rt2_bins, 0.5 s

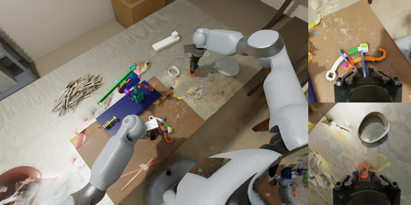R 565 -464 43, -1 -1 -100, 87 -50 0, 25. L 331 -29 55, -5 -43 -90, -95 29 -9, 13. Camera 138 129 960, 36 -24 -90, -55 -83 0

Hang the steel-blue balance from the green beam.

0 128 128 128 128 128 128 255 130 125 121 117 149 145 224
